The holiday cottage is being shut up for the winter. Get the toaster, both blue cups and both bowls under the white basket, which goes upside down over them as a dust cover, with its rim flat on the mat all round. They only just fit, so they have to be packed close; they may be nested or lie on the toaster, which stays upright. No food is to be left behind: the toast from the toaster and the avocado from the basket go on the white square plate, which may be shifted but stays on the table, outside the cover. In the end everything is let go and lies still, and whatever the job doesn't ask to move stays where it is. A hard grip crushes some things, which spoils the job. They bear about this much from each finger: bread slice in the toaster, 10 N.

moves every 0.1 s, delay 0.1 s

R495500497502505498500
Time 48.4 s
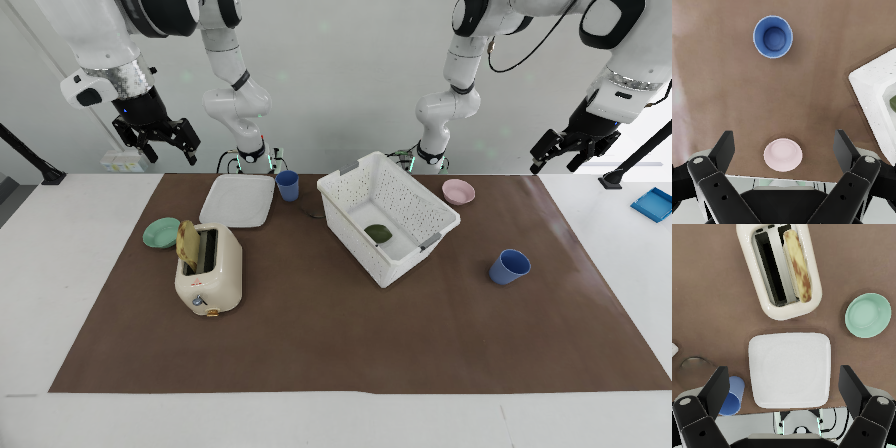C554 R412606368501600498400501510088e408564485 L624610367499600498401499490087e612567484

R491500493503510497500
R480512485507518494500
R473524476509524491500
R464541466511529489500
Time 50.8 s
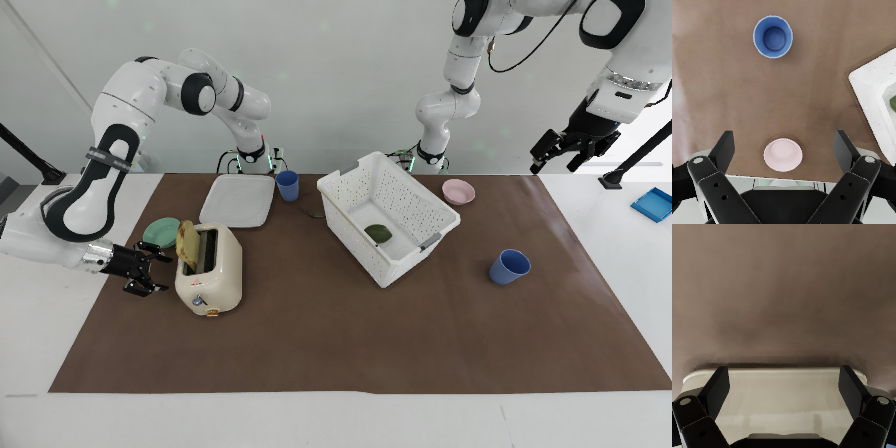C554 R381687338550586511480499598088e392596436 L624610367499600498401499490087e612567484

R503497499
R502497500
R502498501
R501498502
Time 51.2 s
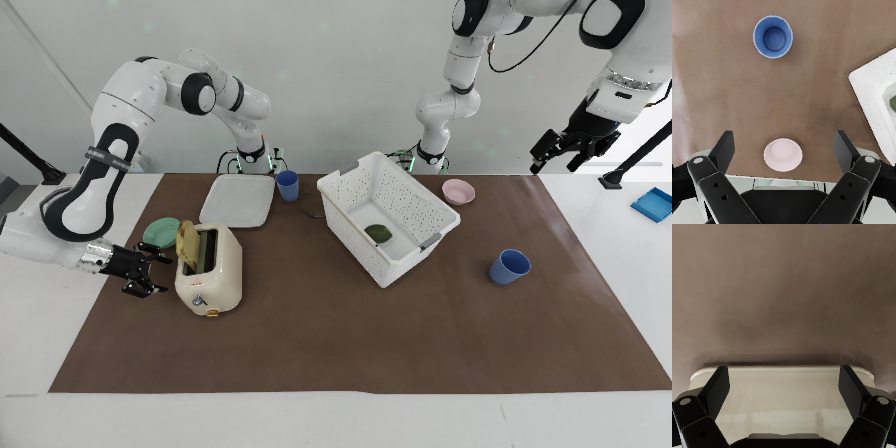C554 R381686337550586510481500598088e392596436 L624610367499600498401499490087e612567484

R501499502
R500500502
hold
hold
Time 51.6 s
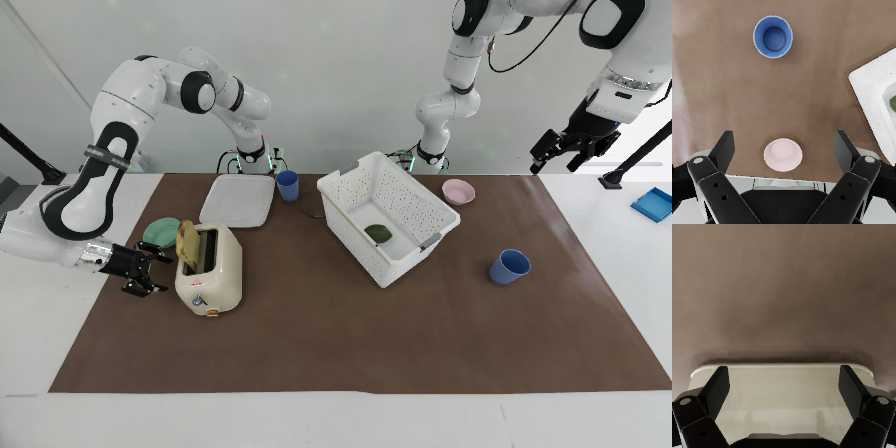C554 R381686337551585509482500598088e391595436 L624610367499600498401499490087e612567484

hold
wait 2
R506506501
R513511502
R520516503
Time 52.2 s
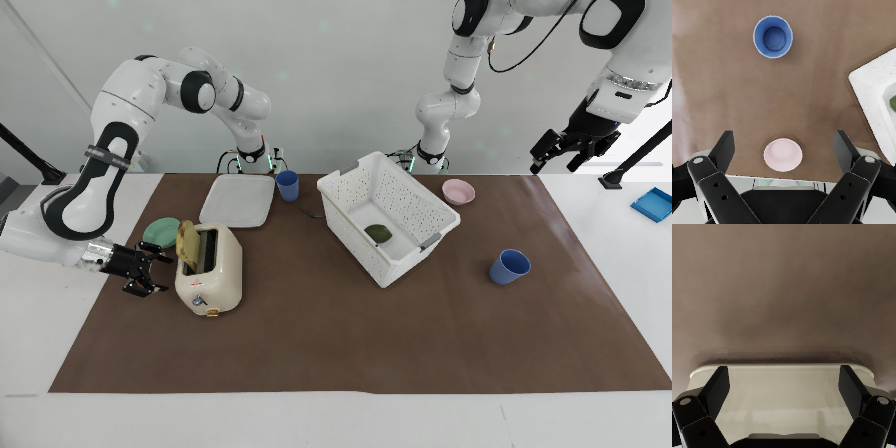C554 R382687337551585509482500598088e392595436 L624610367499600498401499490087e612567484

R524519504
R523515505
R521510505
R518504505
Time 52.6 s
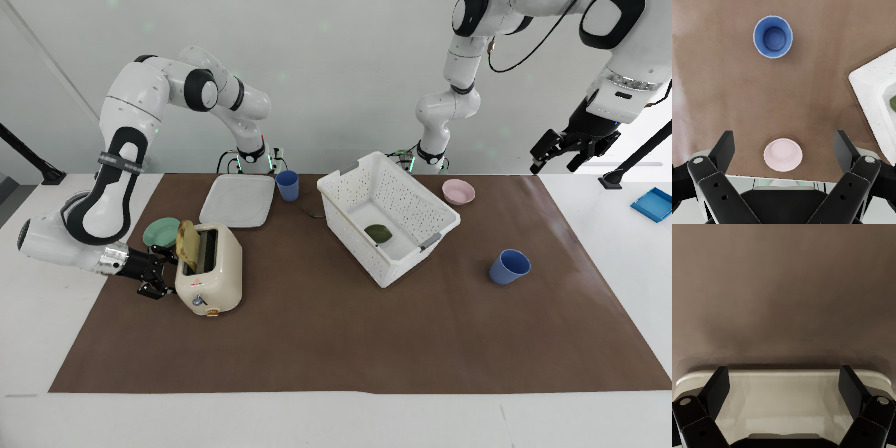C554 R388692338551585510481500598088e394594437 L624610367499600498401499490087e612567484

R516500504
R516498504
R516498504
R523499504
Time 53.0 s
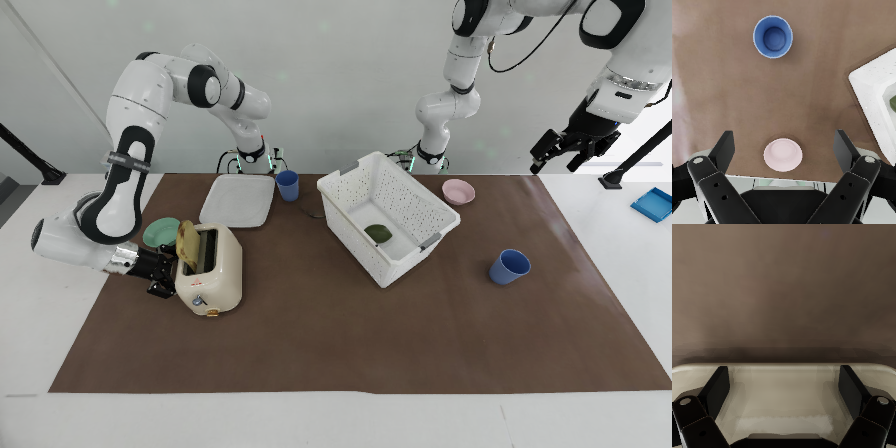C554 R393693339551585509481501598088e396592438 L624610367499600498401499490087e612567484

R533499506501502500500
R544500507502503500500
R553500508502503500500
R558501510502503499500
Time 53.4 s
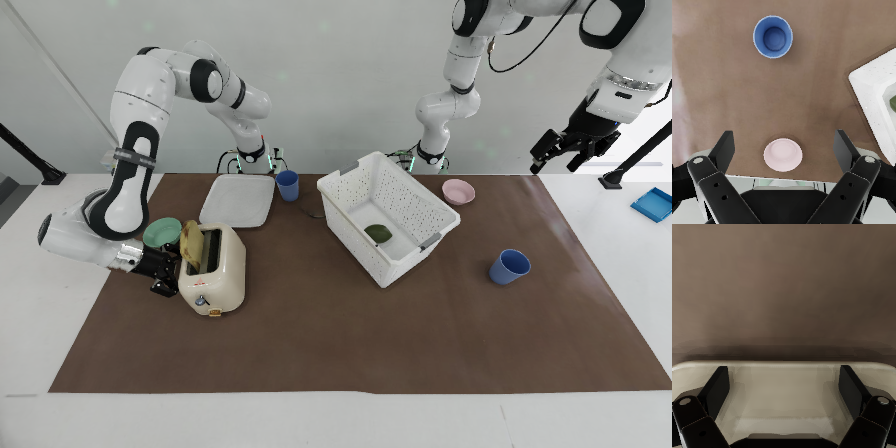C554 R397692339550586507484501599088e398589440 L624610367499600498401499490087e612567484

R560501511502502498500
R560502512502502498500
R559503512502502498500
R558504512502503498500
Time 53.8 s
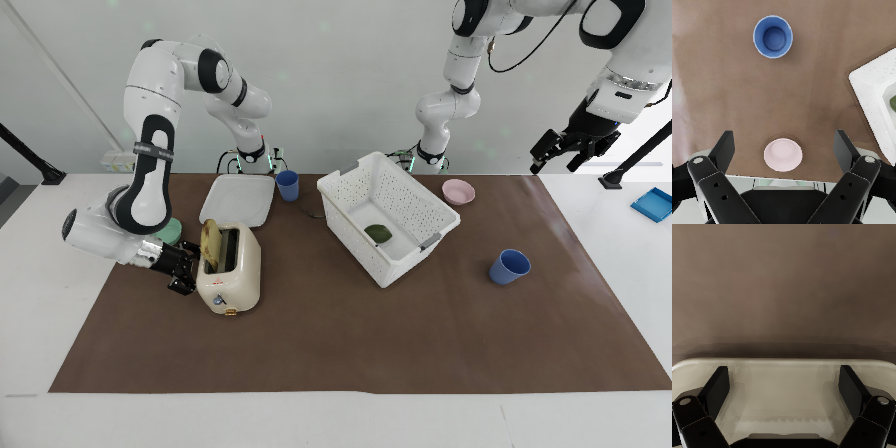C554 R408692340550587505487501599088e402586443 L624610367499600498401499490087e612567484

R558503511502503498500
R557503511502503498500
R557502511502503498500
R551501510502502498500
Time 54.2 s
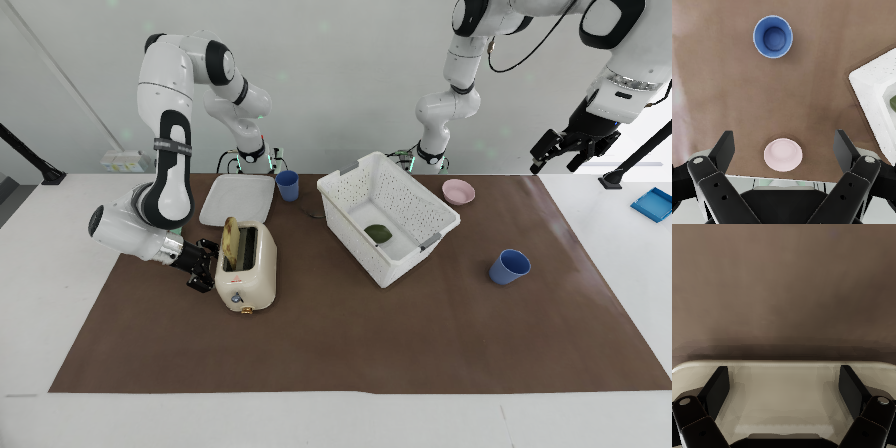C554 R422692342550586504490501600088e406583446 L624610367499600498401499490087e612567484

R545501509502502498500
R535502508
R526502506
R521503505
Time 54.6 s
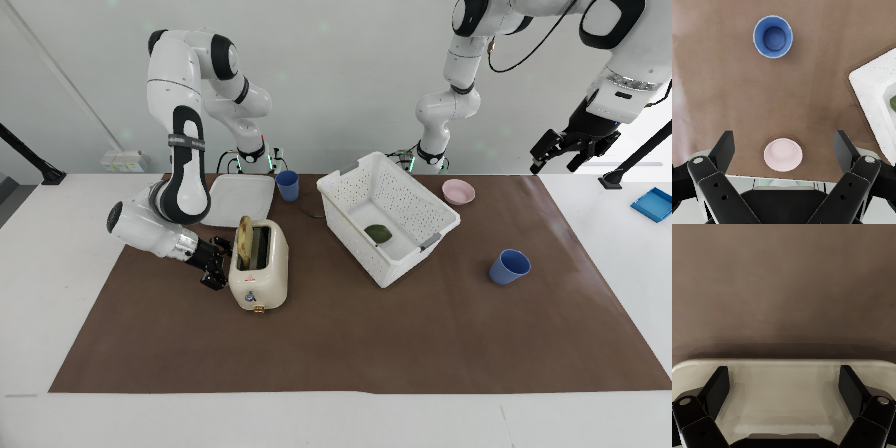C554 R428692343550586503493501600088e408581448 L624610367499600498401499490087e612567484

R519503504
R518503504
R518503504
R518503504
R518503504
R518503504
R518503504
R518503504
R518503504
R518503504
R507503504 L504509495500500501460
R495503504 L508518491500499502460
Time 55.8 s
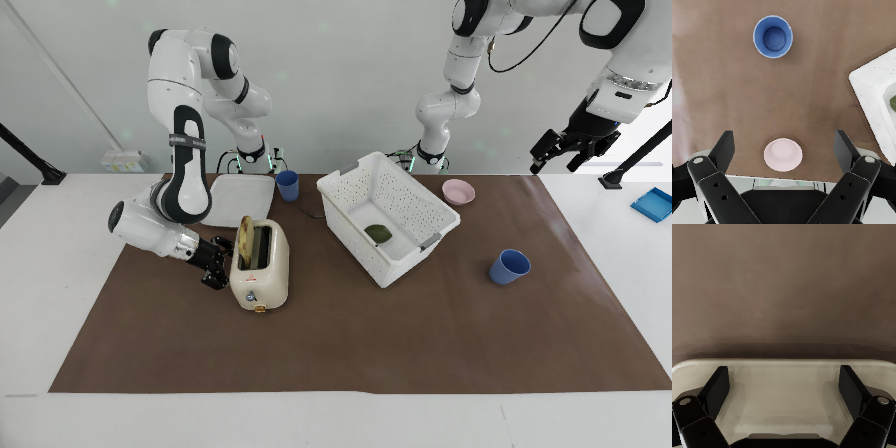C554 R428692343550586503493501600088e408581448 L624610367499600498401499490087e612567483

R484492503 L515539484500498503460
R474482502 L519557478500498504469
R473461500498491501500 L522574474500498505484
R477443499495483503500 L523584473499499505493
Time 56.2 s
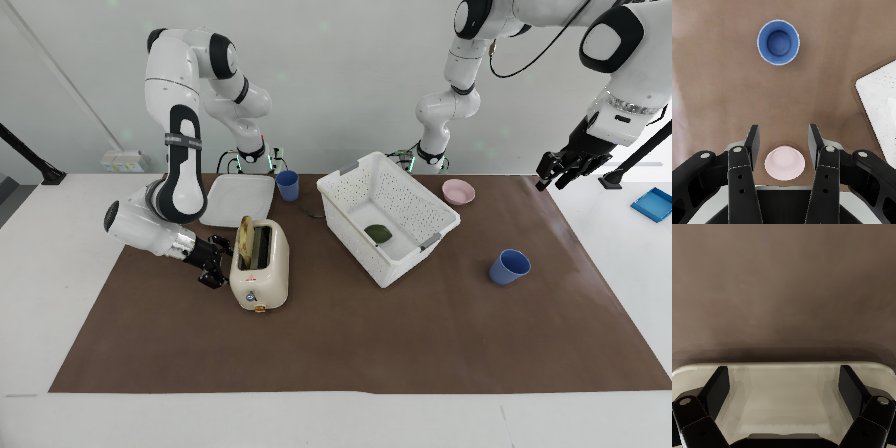C554 R425690345551586504493500600088e407581449 L629620362498600499401498488044e613568480

R485427499492471507460 L523587473499499506500
R492419499490463511460 L523587474499499506500
R496419499488458513460 L522578475499499506500
R500423499488456513475 L521571475498499505500
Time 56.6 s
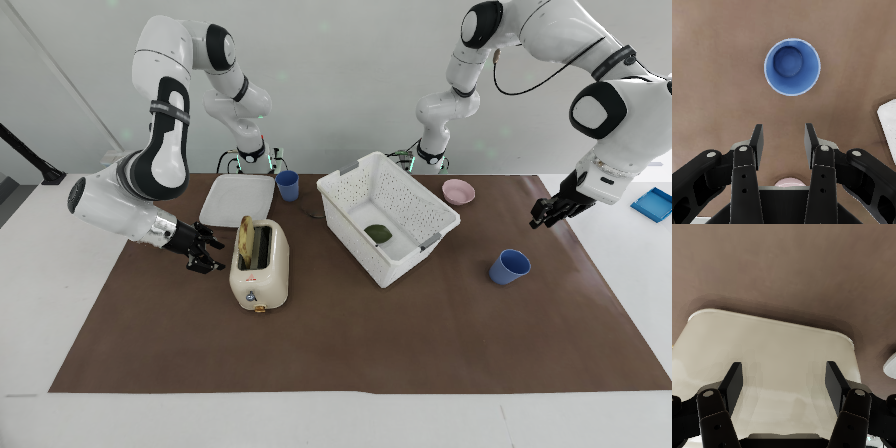C554 R422669345546589509468507594062e406577453 L636647354494600500401494485040e617571471

R505431499488455514490 L518554477498499504500
R506438500488455514500 L515541479498500504500
R511447501488455514500 L509522486498500503500
R515453503488455514500 L504507490497501502500
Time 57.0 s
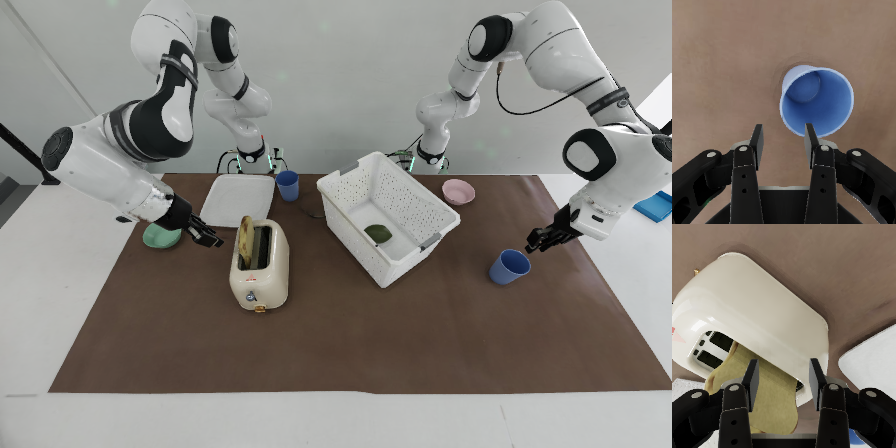C554 R426647346530595512429514569044e409575457 L642666348491600501402491484040e620575463

R523465506488455514500 L502497492497501502500
R529474508488456515500 L500494493497501502500
R529485510489459514500 L500494494497501502500
R527492509489462513500 L500496495
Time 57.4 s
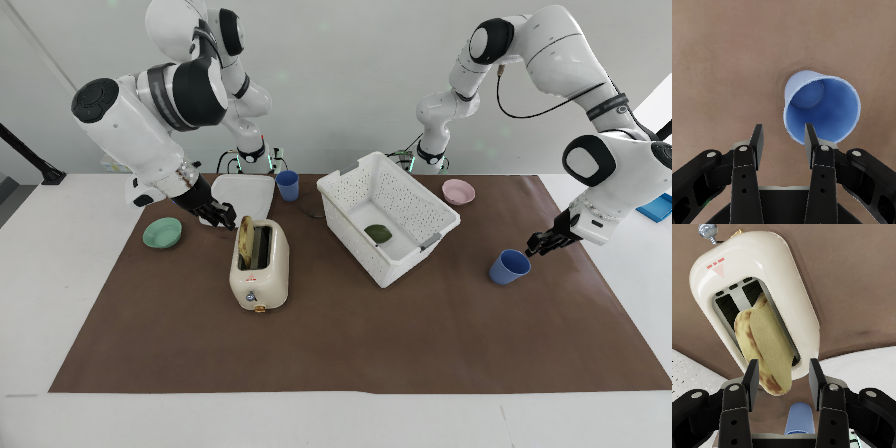C554 R436635348514599508405511530044e412573461 L642667347491600500402491484040e621576461

R516501507491469511500 L501497497
R507507505493475509500 L501498498
R497508503496484507500
R491506501498491505500
